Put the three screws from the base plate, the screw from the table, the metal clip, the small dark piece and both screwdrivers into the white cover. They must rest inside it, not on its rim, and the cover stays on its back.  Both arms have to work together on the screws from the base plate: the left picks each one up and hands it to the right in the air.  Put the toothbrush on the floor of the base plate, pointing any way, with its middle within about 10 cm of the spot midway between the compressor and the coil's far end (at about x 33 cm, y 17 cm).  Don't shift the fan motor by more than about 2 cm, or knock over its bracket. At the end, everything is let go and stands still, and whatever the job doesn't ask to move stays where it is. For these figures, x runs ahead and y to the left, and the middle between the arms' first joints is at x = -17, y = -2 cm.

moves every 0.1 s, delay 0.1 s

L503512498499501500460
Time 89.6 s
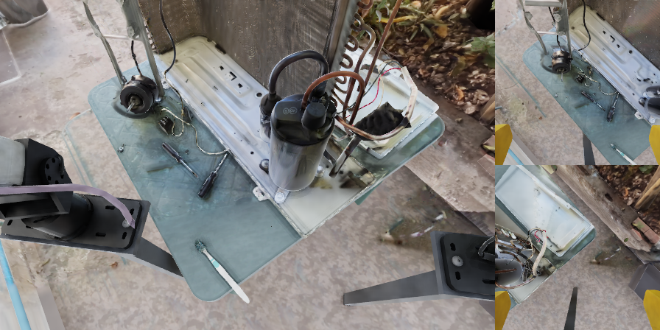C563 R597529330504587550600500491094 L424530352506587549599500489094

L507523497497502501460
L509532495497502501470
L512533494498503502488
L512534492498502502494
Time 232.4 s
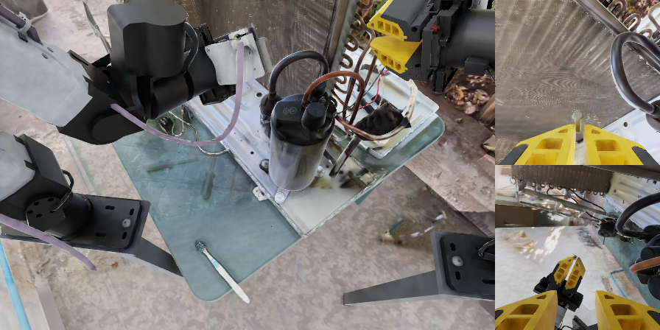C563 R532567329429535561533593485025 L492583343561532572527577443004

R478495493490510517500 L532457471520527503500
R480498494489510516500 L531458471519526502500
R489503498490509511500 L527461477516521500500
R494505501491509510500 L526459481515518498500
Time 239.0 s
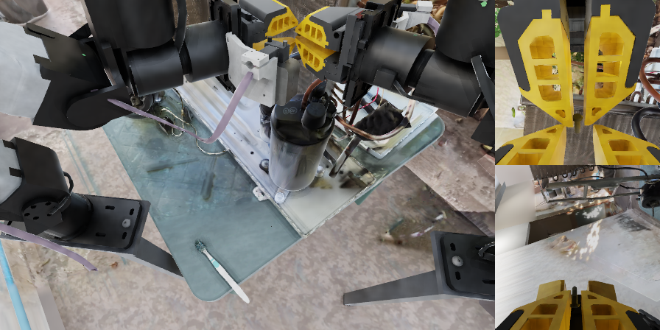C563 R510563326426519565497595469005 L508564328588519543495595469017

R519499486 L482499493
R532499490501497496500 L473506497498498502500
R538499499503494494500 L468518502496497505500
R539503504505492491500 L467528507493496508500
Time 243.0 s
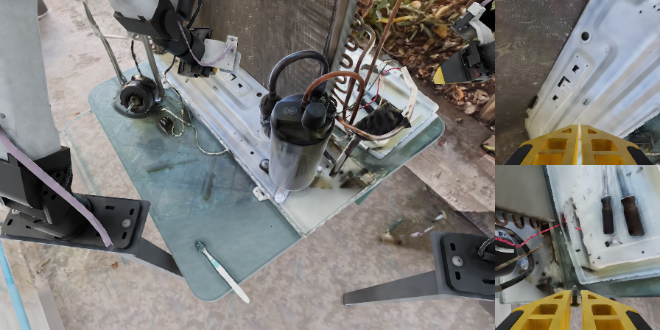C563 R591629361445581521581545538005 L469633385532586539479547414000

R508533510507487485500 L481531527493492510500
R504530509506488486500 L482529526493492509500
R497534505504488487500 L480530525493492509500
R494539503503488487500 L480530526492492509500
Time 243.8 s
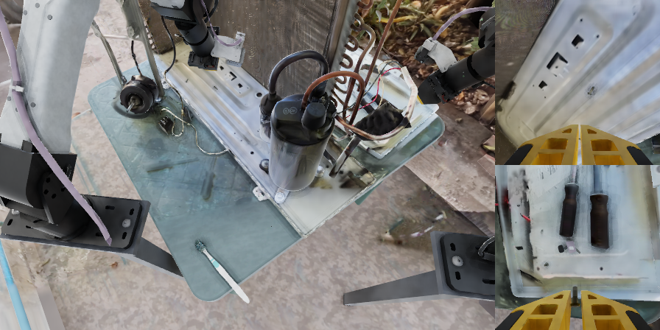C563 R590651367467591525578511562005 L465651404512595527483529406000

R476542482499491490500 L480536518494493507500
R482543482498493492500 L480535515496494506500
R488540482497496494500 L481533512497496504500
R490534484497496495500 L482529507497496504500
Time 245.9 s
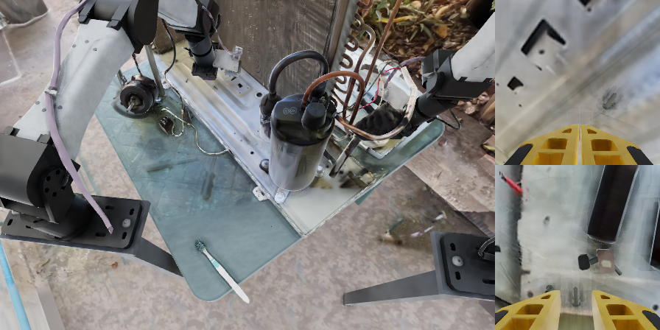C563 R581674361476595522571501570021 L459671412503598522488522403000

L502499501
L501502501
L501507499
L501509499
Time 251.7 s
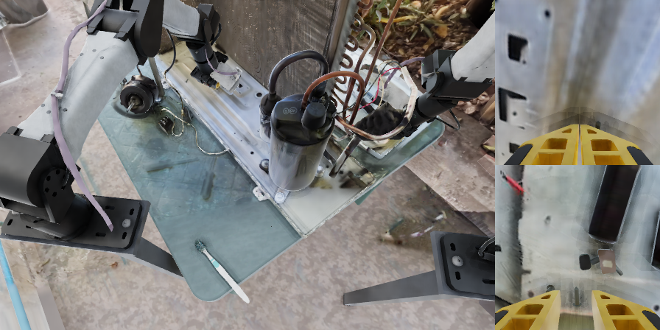C563 R581674361476595522571501571021 L463677410513598515440520422000

L494504477497500502500
L492504468495500503500
L490503460493500504500
L491503458493500505500
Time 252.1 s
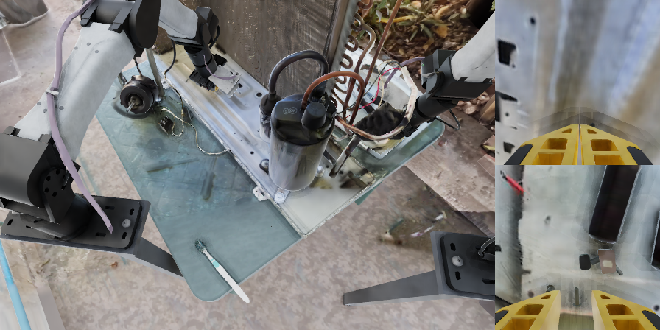C563 R581674361476595522571501571021 L462677406513598516440521423000

L492503460494500505500
L492503463494499505500
L493503468494499504500
L495503472495499504500
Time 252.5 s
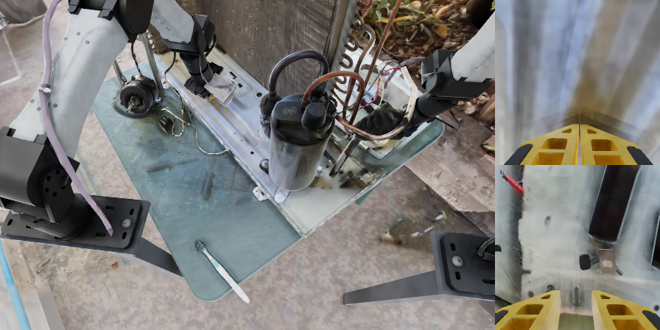C563 R581674361476595522571501571021 L459676397511599512440516422000

L501492488498500502500
L505481501501500501500
L506475508496500504500
L506469513490500507500
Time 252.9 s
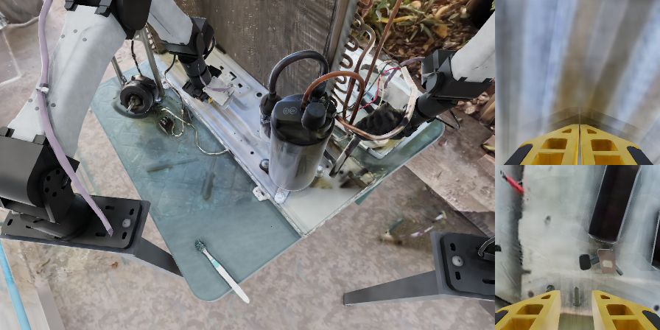C563 R581674361476595522571501571021 L457676394509599508440512421000

L510471525496477504536
L514478531505453500536
L512485518504435499519
L511489509501425498500
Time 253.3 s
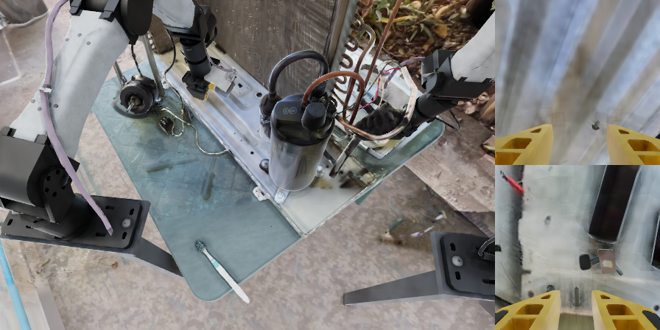C563 R581674361476595522571501571021 L456671397503600500462501408036

L511489510501421498500
L512487512502419497500
L512486513503418497500
L512486513503417497500
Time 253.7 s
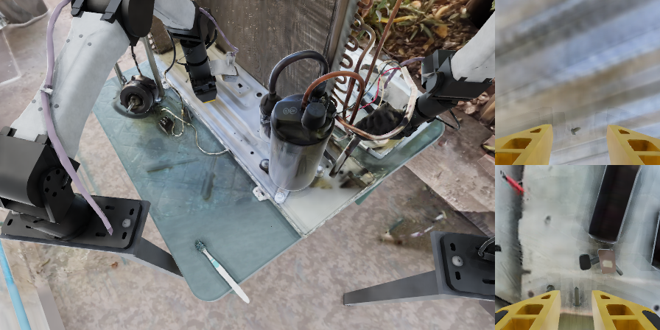C563 R581674361476595522571501571021 L456672395502600499536499407036

L512486512502417497500
L512486512502417497500
L512486512502417497500
L512486512502416497500
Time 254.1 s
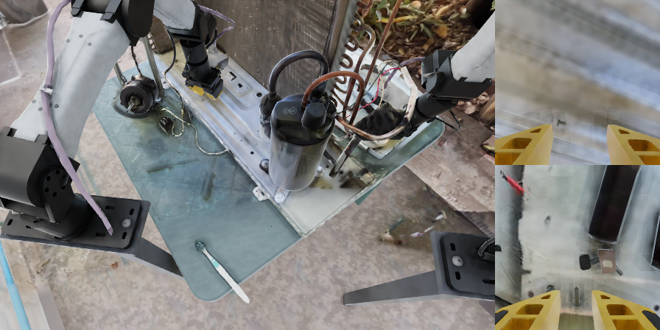C563 R581674361476595522571501571021 L457672394501600500593499462036

L512486512502416497500
L512486512502416497500
L512486511506435501500
L513486510510454505500
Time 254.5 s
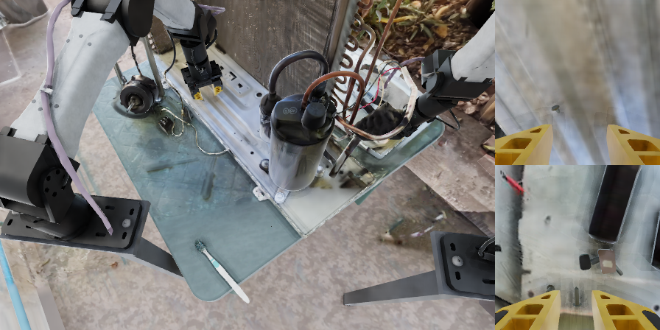C563 R581674361476595522571501571021 L457672394501600499591500541036

L513487508512469509500
L512485506513476512500
L511480511515479513500
L508477515516480514500
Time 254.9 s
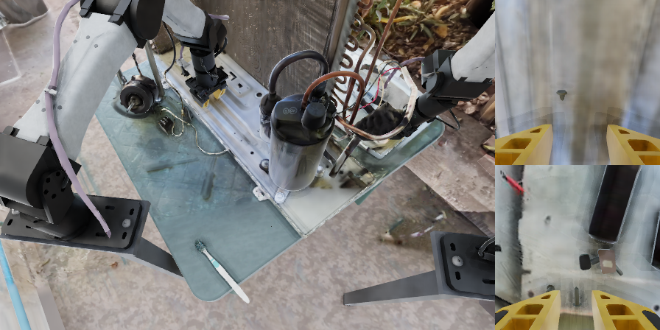C563 R581674361476595522571501571021 L459675391490599502573505568036

L508475517517481514500
L508476517517481514500
L508477515517482514500
L509479515517482514500
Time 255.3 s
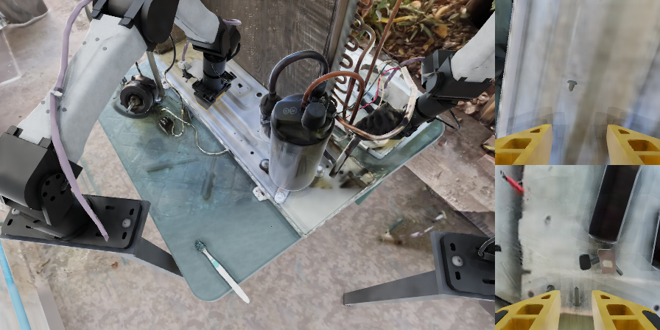C563 R581674361476595522571501571021 L460674391475596508559508580036

L506484513515487510500
L503490511512492506500
L500492509509495504500
L499494506507498503500
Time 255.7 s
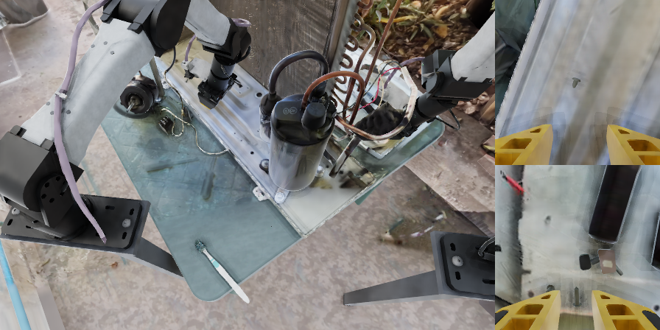C563 R581674361476595522571501571021 L460673392465593513548506588036

L499497503505499502500
L499498502504499502500
L501495505504499502500
L501492506505500502500
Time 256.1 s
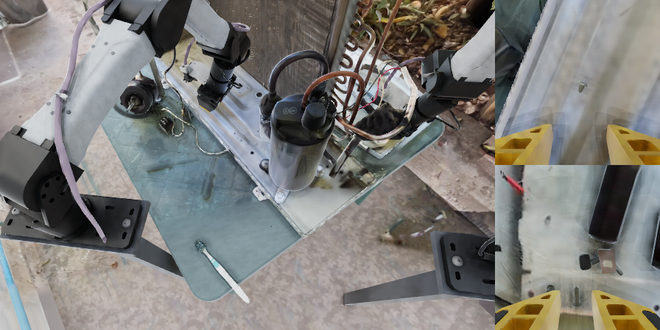C563 R581674361476595522571501571021 L459675390464592513547506588036

L502491508505500501500
L503489508505500501500
L504488509505500501500
L504488509505500501500
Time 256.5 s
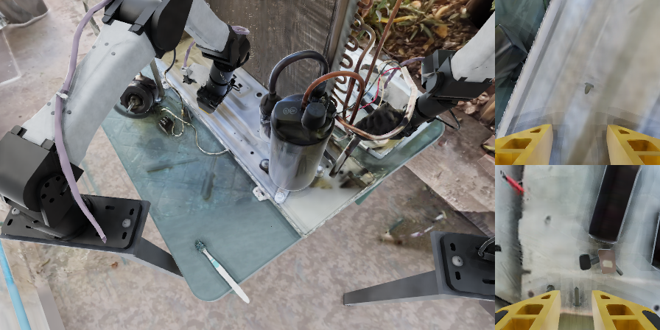C563 R581674361476595522571501571021 L459676390463592513547506588036

L504488509504500501500
L505488508503500500500
L506489508503500500500
L506489508
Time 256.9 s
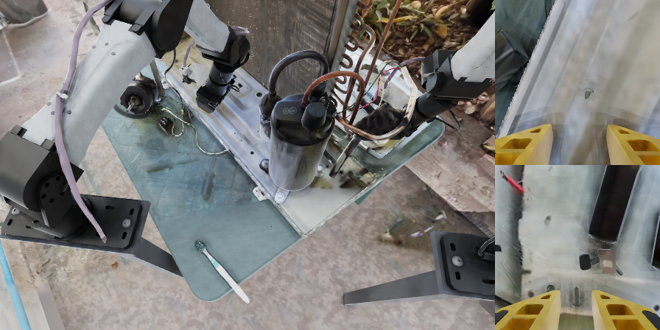C563 R581674361476595522571501571021 L458676390462591514546506588036

L506490507
L506490507
L504492506
L502495504
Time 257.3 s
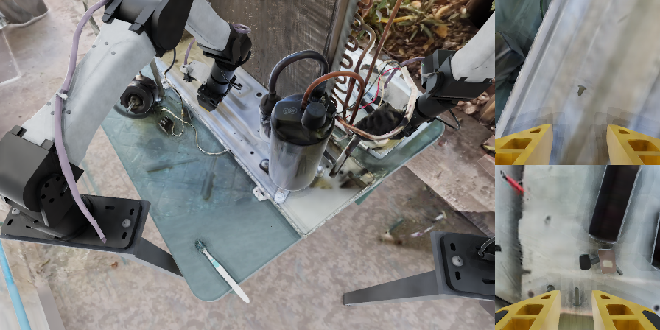C563 R581674361476595522571501571021 L459674391462591516547504588036

hold
hold
hold
L496499506500507500500
L493497511499512500500
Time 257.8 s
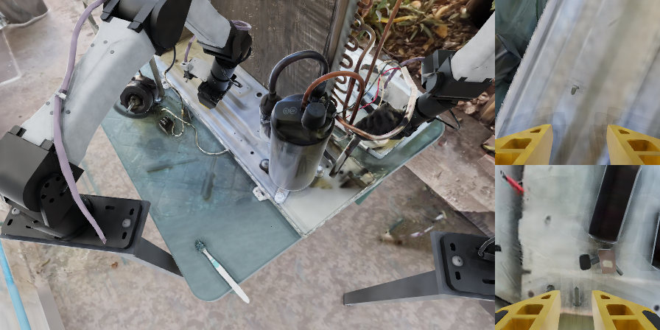C563 R581674361476595522571501571021 L460673392462591517547503588036

L492497509498512500500
L491496510498513500500
L489497511498513500500
L487497510498513500500
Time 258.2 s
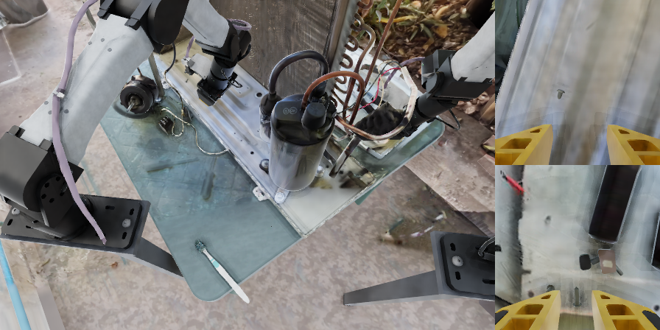C563 R581674361476595522571501571021 L460672395465591522557502582036

L489498507497511500500
L490502502497508500500
L492505500498505499500
L492507497498503499500
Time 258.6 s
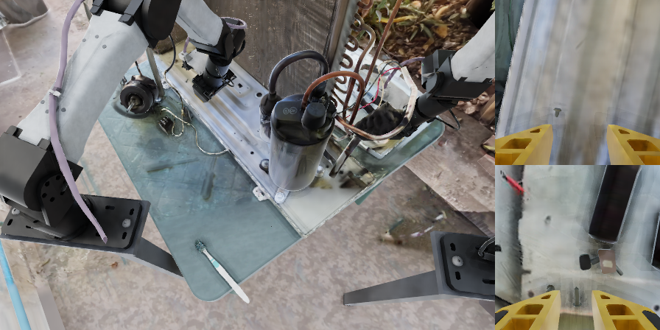C563 R581674361476595522571501571021 L457672397466591525564503577036

L491507497
L492505498
L493504499
L494504499
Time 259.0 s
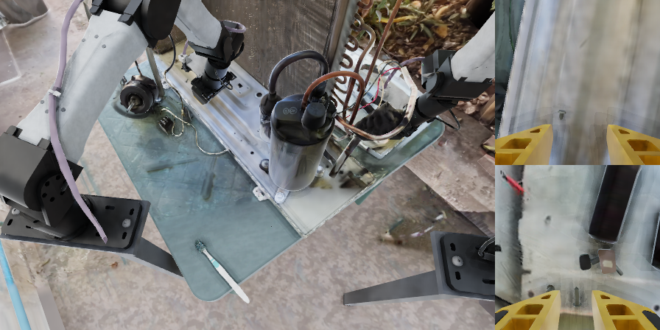C563 R581674361476595522571501571021 L457673396466591525565504576036

L495503500
L495503500
L495503500
L495503500
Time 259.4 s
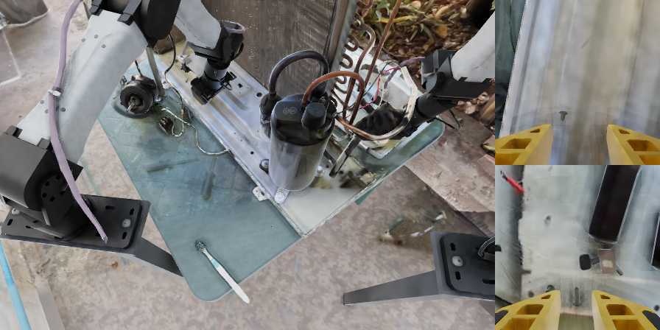C563 R581674361476595522571501571021 L456673396466591525565504575036

L497502500
hold
hold
hold
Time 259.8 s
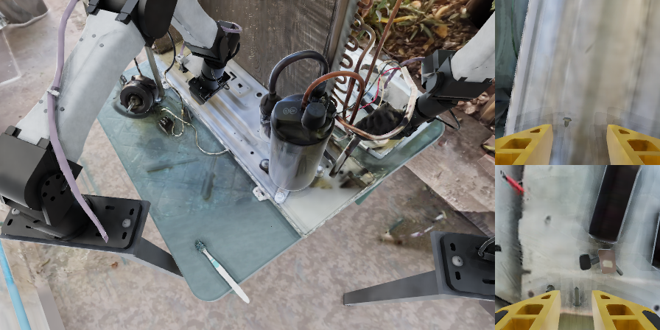C563 R581674361476595522571501571021 L455673396467591524566504575036

hold
hold
L496502500500503500486
L492503500499506500486
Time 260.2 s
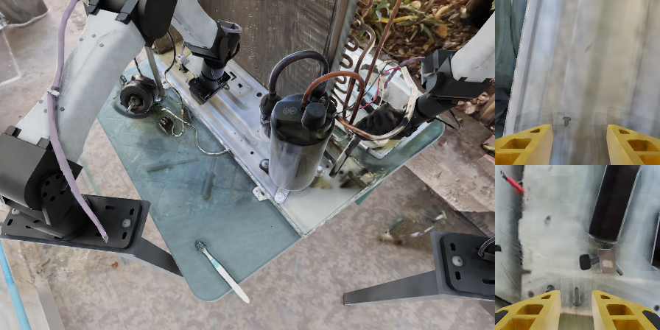C563 R581674361476595522571501571021 L455673396467591524566504575033

L492502499498506501493
L495499502499504501500
L500496504
L501496503
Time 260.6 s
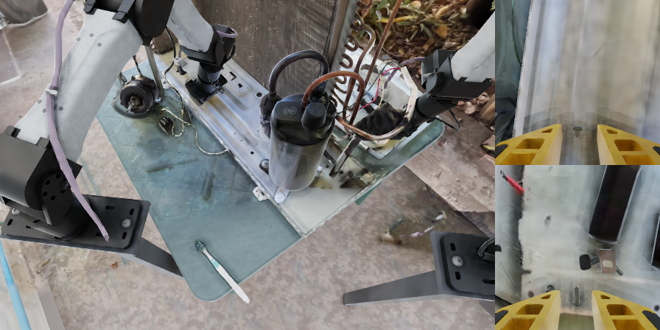C563 R581674361476595522571501571021 L453675395468592524569505572023

L501496503
L501496503
L501496503
L501498502
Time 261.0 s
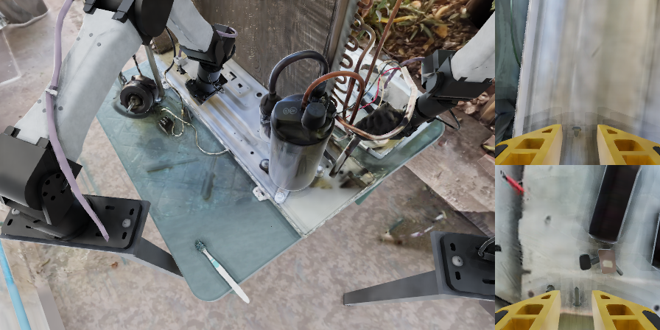C563 R581674361476595522571501571021 L453675395468592525570505571023

hold
L499503498
L499505497499500500500
L498506494
